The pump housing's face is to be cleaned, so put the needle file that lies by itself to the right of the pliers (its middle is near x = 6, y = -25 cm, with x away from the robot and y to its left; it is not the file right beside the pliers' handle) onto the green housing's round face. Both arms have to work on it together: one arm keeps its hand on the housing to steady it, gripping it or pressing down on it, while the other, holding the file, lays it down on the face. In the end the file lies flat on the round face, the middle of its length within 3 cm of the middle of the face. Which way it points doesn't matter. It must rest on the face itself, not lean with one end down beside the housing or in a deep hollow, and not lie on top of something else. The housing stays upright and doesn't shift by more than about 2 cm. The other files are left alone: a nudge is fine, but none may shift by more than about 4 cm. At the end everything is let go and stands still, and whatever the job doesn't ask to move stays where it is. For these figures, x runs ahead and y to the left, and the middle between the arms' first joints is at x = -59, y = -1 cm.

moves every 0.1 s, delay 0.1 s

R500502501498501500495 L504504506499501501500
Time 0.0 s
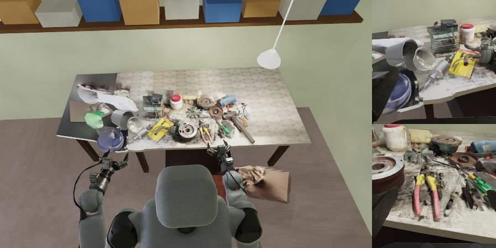C555 R547798427482527595598498519101e574790265 L413762390519529594598499480101e414770235

R501503503496502500495 L508509512497502501500
R500503506493503500485e511501515 L513515520495503501490e467492516
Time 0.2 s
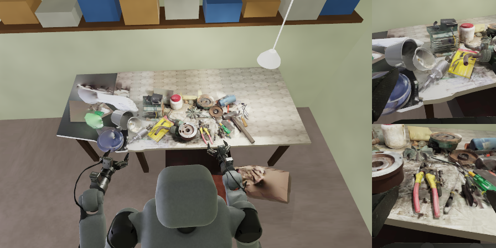C555 R548799427483531594598499518098e574790267 L414764392520530593598499479101e411770236

R500502507492504500488e515501520 L516518525494503502490e458488522
R498501507492503499492 L519521525494505503492
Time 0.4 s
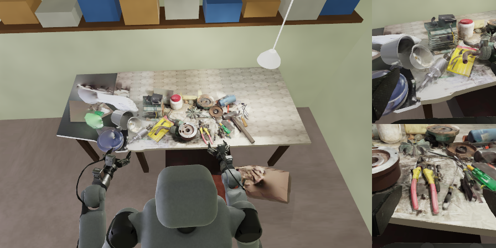C555 R549801428487537592599500514088e576790270 L417767397521534592598500478093e405768241

R498503507492503500486 L520521525494505502490
R499502508492504501487e503503524 L517521527494504502492e464490534
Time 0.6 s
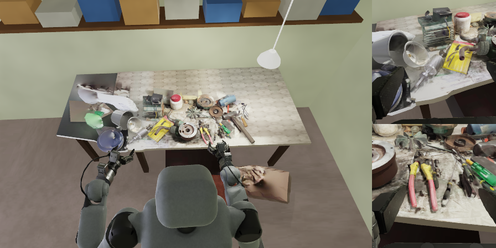C555 R549802429489543590599500512083e576791274 L420771402523539589597500475089e398767247

R499503508491504501490e549488537 L518519528494504502494e460484537
R499501506494502499500 L513515518495503502500
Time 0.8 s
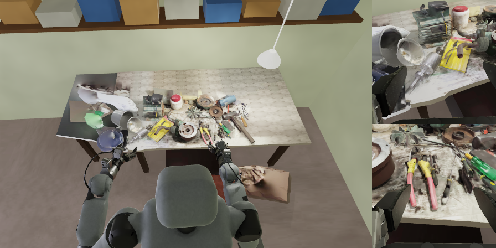C555 R548803431491549587600505508074e582790279 L424775407525542587596500472084e392765253

R501503506494501497487 L513515518495503502491
R497507505492503500487 L515518523495504502491e475488536
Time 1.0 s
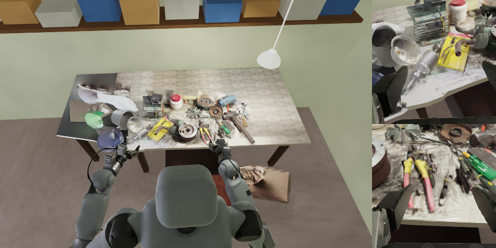C555 R548804431492553585600504507071e591787286 L426778410526546585596501471081e387764259

R502505508491503498491 L517519528494504502493e471484544
R498503506494502499500e527482533 L511515519495503503500
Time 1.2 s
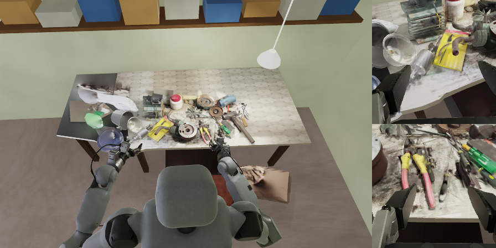C555 R548806432495559581600504504062e598783293 L430781416528549583595501468075e383762266

R502502507494502498487e520484531 L512515519496503502491
R500506506492503499487 L514518523495503502492e489493538
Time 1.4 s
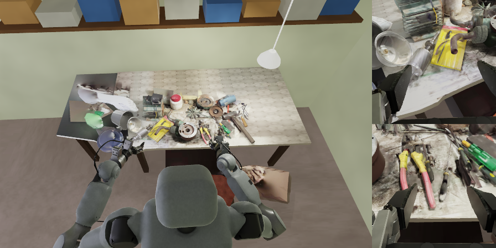C555 R549807433497563577600503501055e603780301 L433785420529553580594501465070e380760275

R501504509492504499491 L516520527494504502494e489492545
R500503507494502500500e512485528 L511513519496503503500
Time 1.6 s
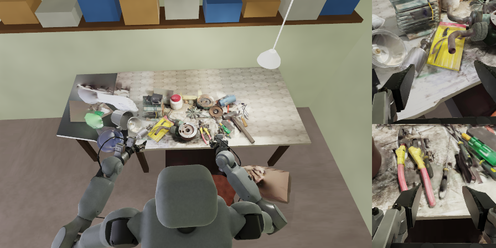C555 R549808434499567574600504498050e604778305 L436788424530556578593501463067e379760280

R502503507494502499487e510485527 L511514519495502502491
R504505507492504498487 L515517524494503502491e495491540
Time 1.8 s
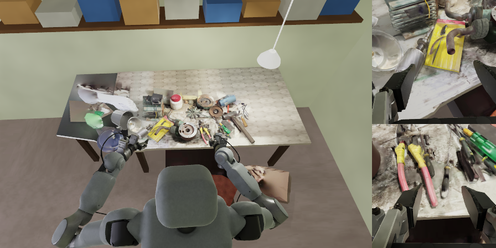C555 R550809435500570571600503497047e605776311 L438790427530559575592501462065e378759288

R501506508491504499491 L517519528494504502494
R500503507494502500500e505486525 L509514520496503503500
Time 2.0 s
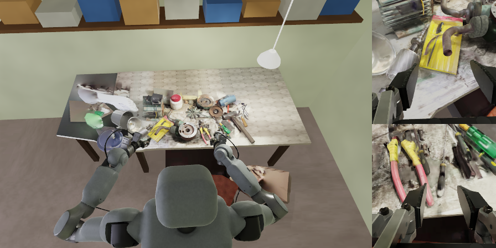C555 R549810436502576566600503494038e606773317 L442795433532562571591501459059e378757297

R502503507495502499488e505485523 L509514518496502502492e497487530
R503504506494503499488 L511515519496502502492e499486532
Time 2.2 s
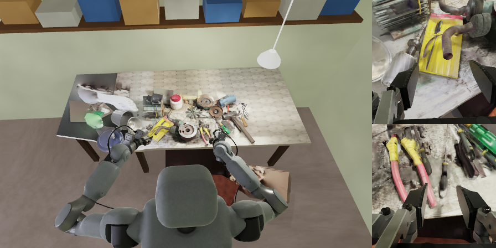C555 R550811437504578562600502492032e606771321 L445797436532565569590500457055e377754303

R501504506494503500491 L509514519496502502494
R501503505495502500500e502487519 L507511516497502502500
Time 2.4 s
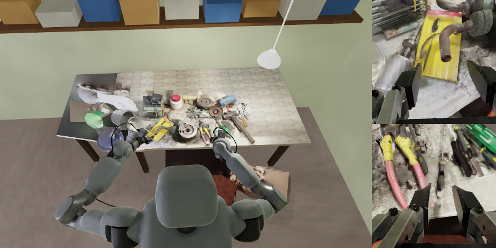C555 R550812438504581559599502490027e605770324 L446800440532567567590501456051e378753308

R502502504496502500500e508482519 L507509513497502501500e501490522
R504500504 L503506508e497486516
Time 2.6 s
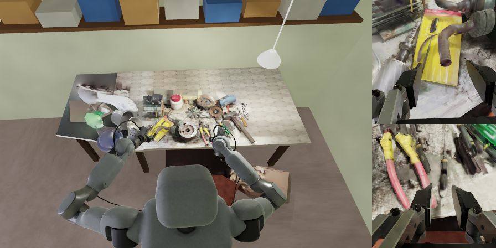C555 R550812439505582557599502489026e606767327 L448801442533568565589500455051e378751312

R501501502498501499495 L501504507499500501500
Re507485512 L500505506498500502500
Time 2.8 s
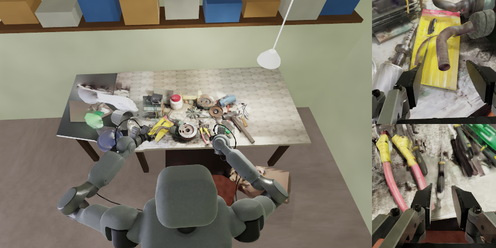C555 R550813439505583556599502488024e607765329 L448802443532569565589500455051e379750314

R499500502499501500500e511480513 L503505507
R503500503499500499500 L504504507499501500500e497486513
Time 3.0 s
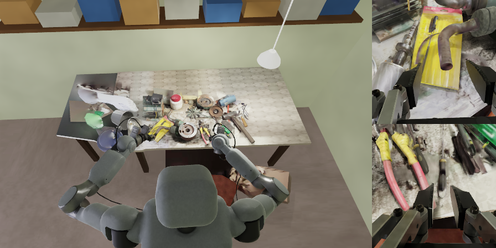C555 R550813439506583555599502487022e608764330 L449803444532570564589500455051e379749316

R501501502498500499500 L503505506e495481513
R500502501e507483512 L499504506499501502500
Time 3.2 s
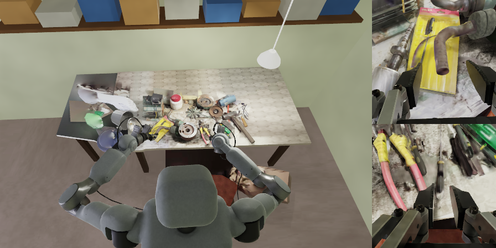C555 R551813439506584554599501488022e609761332 L451804445533570563589499454051e379747318

R500500502499501500500e510478513 L499504504
R503500501 L500502503
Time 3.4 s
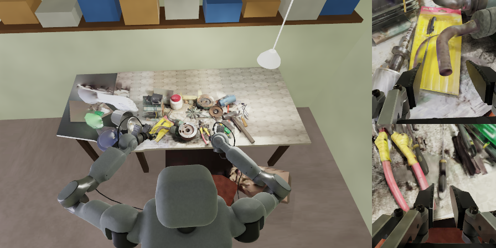C555 R550813440506584554599501487022e610759333 L450804446533571563588500453051e378746320

R502500500 Le498493504
Le498493504
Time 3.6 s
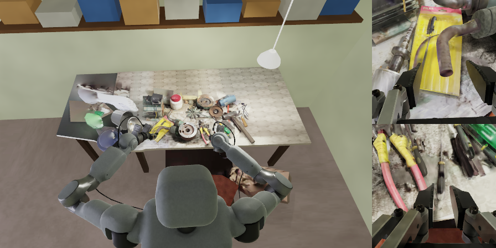C555 R550813440506584554599500487022e611758334 L451805446533571562588500453051e378745320

L498500500
L498500500
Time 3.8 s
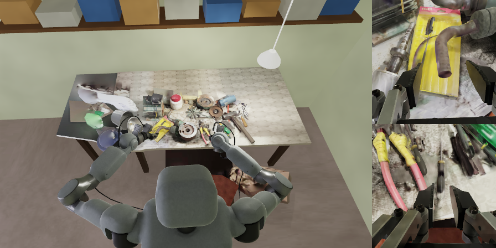C555 R550813439507584553599501487022e611757334 L451805446533571562588500453051e378744321

hold
hold
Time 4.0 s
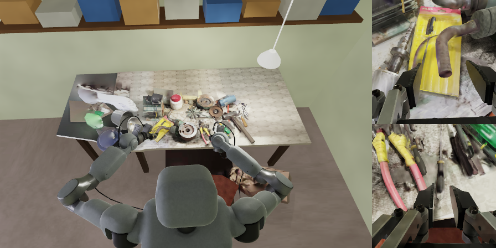C555 R550813440507584553599501487022e611757334 L451805446533571562588500453051e378744321

hold
hold
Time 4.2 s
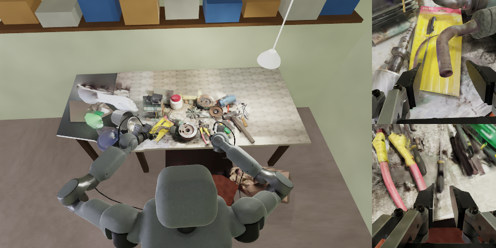C555 R550813440507584553599501487022e611757334 L450805446533571562588500453051e378744321

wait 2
R501505503 L502503502
R501509506500501500500 L504506505500499500500
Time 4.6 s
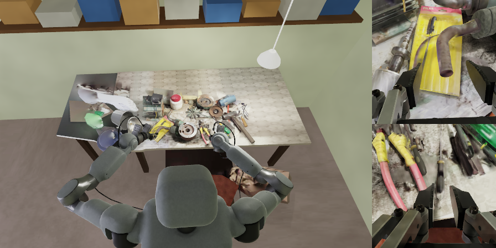C555 R551814440507584553599501487022e611757335 L450805447533571563589500454051e378744321

R502515509e500492509 L508511508499497500500
R500518510e500489511 L510512509e506496515
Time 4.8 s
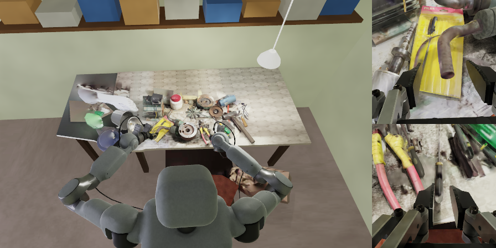C555 R550817442506584553599502486022e611755336 L452807448532571563590500455051e380745323

R504515508499501499500 L509512507499498500500e503490515
R504511507 L503510508
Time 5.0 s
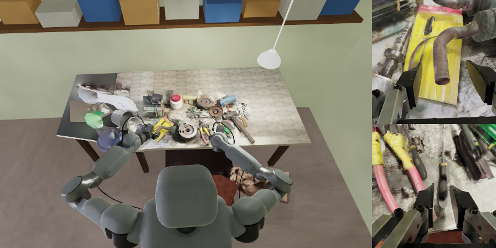C555 R551820443507585553599501485022e611755337 L453809450531571563590500457051e380744325

R500509506 L505509507
R500508505e501492506 L505508506
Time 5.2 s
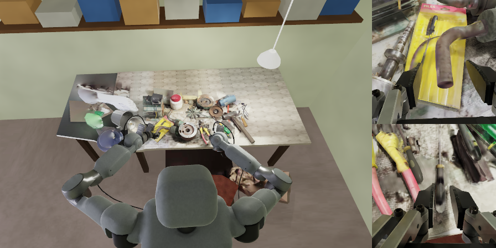C555 R551822445507585553599501485022e610754339 L454811451530571563590500457051e382744327

R500506504e503489507 L503506505e501492509
R502503503 L503505505e500489510
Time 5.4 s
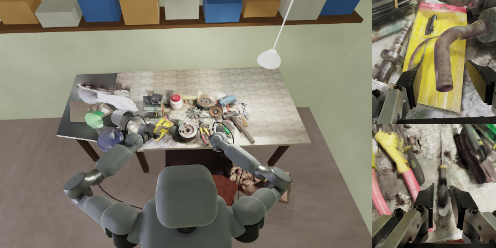C555 R551823445507585553599501485022e610753339 L455811452531571563590499457051e382743329

R502503502 L502506505
R501503501 L501506505
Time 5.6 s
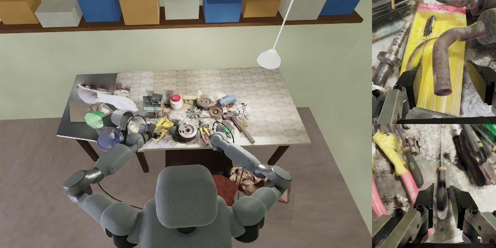C555 R551823446507585553599501485022e610752340 L455813453530571563590500457051e382741330

R501502501 L503504503
Re503491504 L502503503e500492506
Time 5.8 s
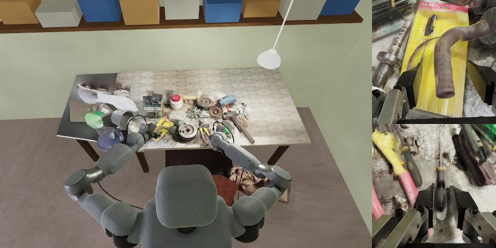C555 R552824446507585553599501485022e611752340 L455813453530572563590500457051e383741331

R500500500500500500479e503491504 L502501502501500500460e499491505
R501499500500500499479 L500501501500500500460
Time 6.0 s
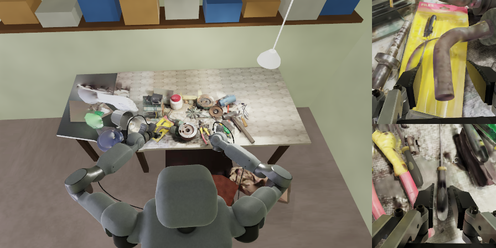C555 R552824446507585553599501485013e611751341 L456813454530571564590500457041e383740332

R499500500500500500488 L500501499500500500460
R499501500500500500490 L501500500500500500479
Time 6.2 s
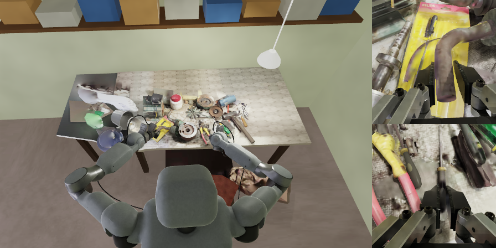C555 R552823446507585553599501485011e611750341 L455814454530571564590500457021e383739332

R500501500500500500490 L501500499500500500481
R500500500500500500490 L501500499500501500481
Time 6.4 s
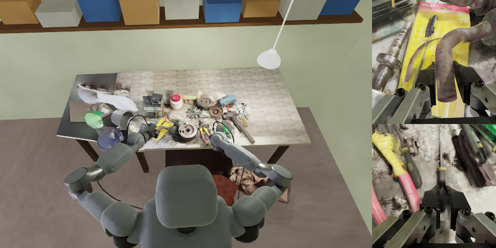C555 R552824446507585553599501485011e611750341 L455814454530571564590500457021e382739332

L501500500500501500481
hold
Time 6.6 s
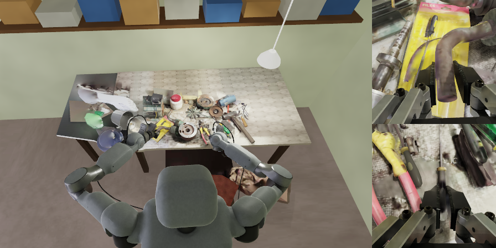C555 R551824446507585553599501485011e611750341 L455814454530571564590500457021e382739332

hold
hold
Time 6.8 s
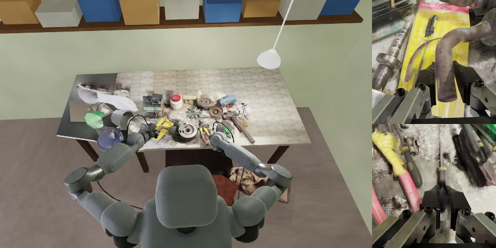C555 R551824446507585553599501485011e611750341 L455814454530571564590500457021e382739332

hold
R500495500
R500490500
R496479500
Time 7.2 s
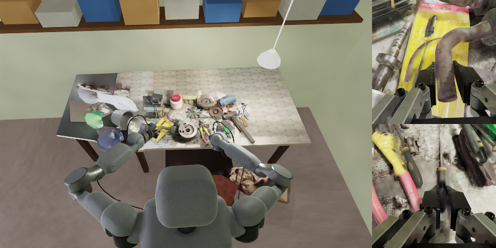C555 R551822446508585552599501485011e611749341 L455814454530571564590500457021e382739332

R492470500
R485465500
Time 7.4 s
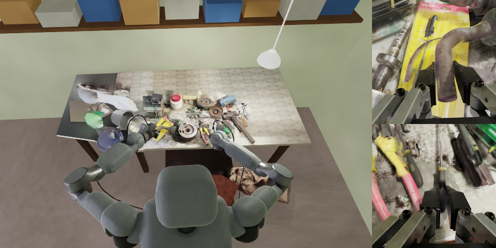C555 R551818445508585552599500484011e611749342 L455814454530571564590500457021e382739332

R480465500e497485514
R481473500e497484514
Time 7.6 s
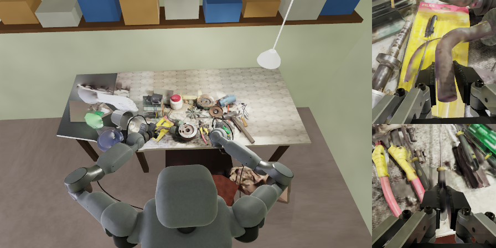C555 R547811445508585552599501484011e611746344 L455814454530571564590500457021e382739332

R488481501
R495492499
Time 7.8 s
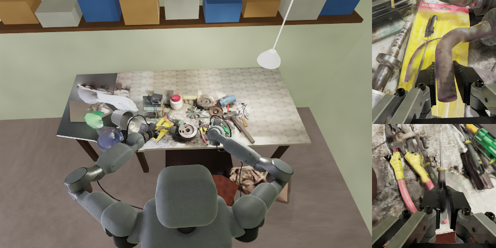C555 R545807446508585553599501484011e610744346 L455814454530571564590500457021e382739332

R497497499
hold
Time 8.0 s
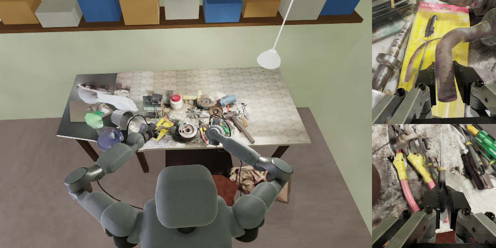C555 R544806445507585553599501485011e610744347 L455814454530571564590500457021e382739332

hold
R492499499
R484498499
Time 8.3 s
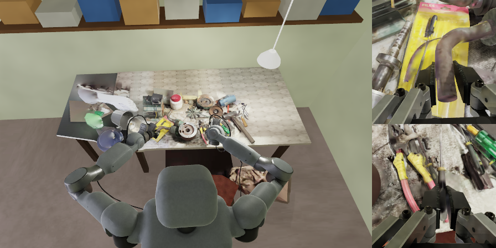C555 R544806445508585553599500484011e609744347 L455814454530571564590500457021e382739332

R472497499
R466496500e480496519
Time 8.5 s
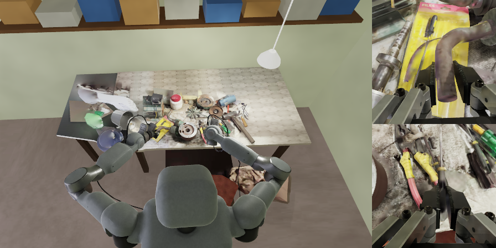C555 R539806445508585553599501485012e606744350 L455814454530571564590500457021e382739332

R469497500e482492518
R471497501
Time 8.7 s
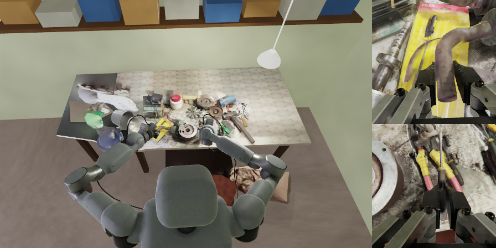C555 R531805445507585553599501485012e603744353 L455814454530571564590500457021e382739332

R469499501
R465500500
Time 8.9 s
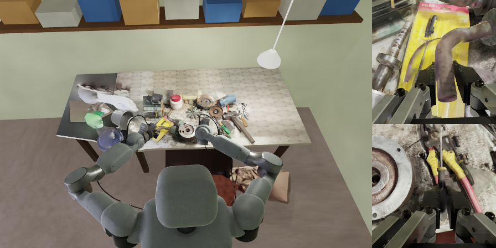C555 R523804445507585553599501485012e597744357 L455814454530571564590500457021e382739332

R467501500
R469501501e477494516
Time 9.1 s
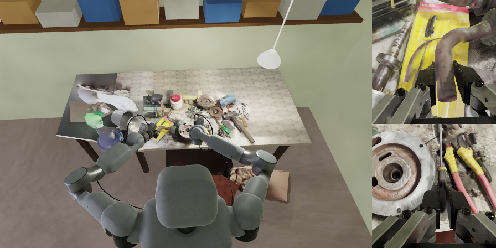C555 R516805445507585553599501485012e591744360 L455814454530571564590500457021e382739332

R471502501e479491515
R484500502
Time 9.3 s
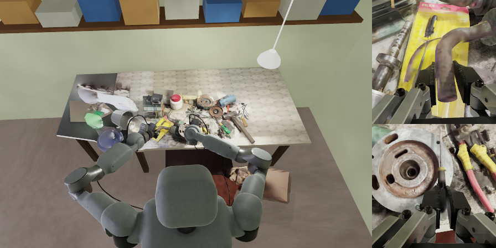C555 R511805445507585553599501485012e588743363 L455814454530571564590500457021e382739332

R487503501
R488505501
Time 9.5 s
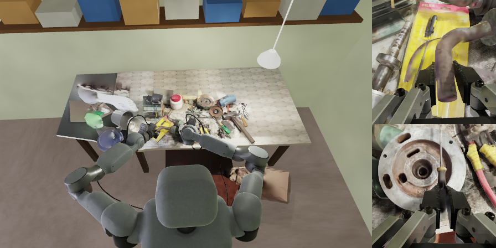C555 R509805445507585553599501485012e586743364 L455814454530571564590500457021e382739332

R487505500e490490508
R491505500e494487508
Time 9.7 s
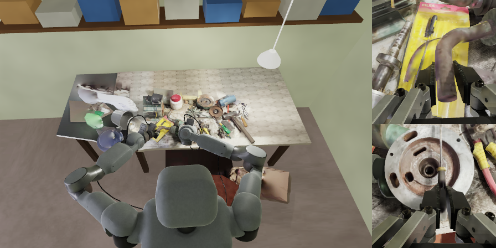C555 R506806445507585552599501485012e584741366 L455814454530571564590500457021e382739332

R493502502
R494504501
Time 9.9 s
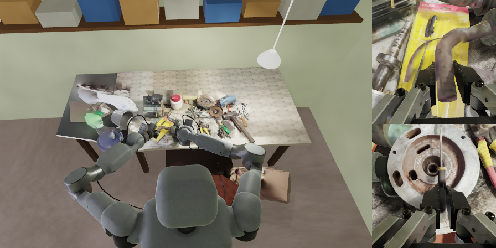C555 R504807445507585553599501485012e582740366 L455814454530571564590500457021e382739332

R496506501
R497507501e498490505
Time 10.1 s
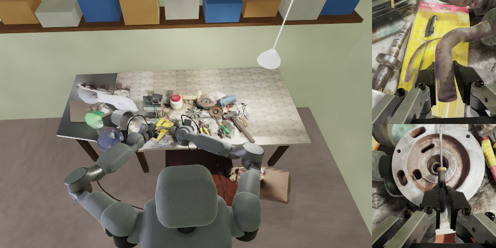C555 R504807445507585553599501485012e582739367 L455814454530571564590500457021e382739332

R497507500e499487505
R500503501
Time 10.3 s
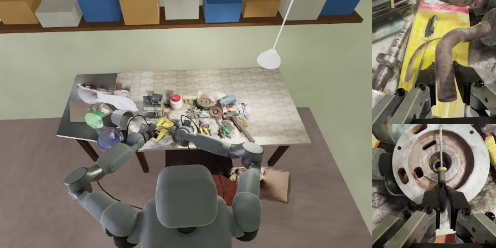C555 R503809445507585553599501485012e581738368 L455814454530571564590500457021e382739332

R500503501
R500502501
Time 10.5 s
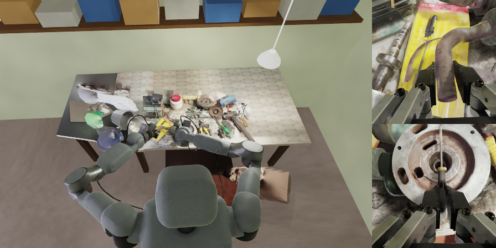C555 R503809445507585553599501485012e581737368 L455814454530571564590500457021e382739332

Re500495502
Re501495502
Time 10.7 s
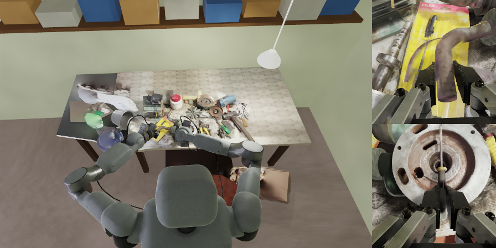C555 R503809445507585553599501485012e581736368 L455814454530571564590500457021e382739332

hold
hold
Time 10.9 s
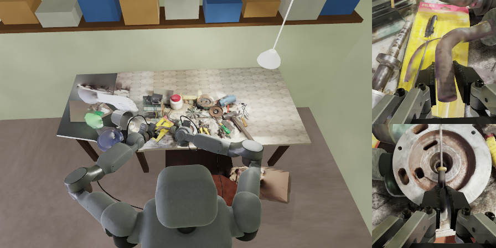C555 R503809445507585553599501485012e581736368 L455814454530571564590500457021e382739332

hold
R500501500501500500520
R500501500501500500520
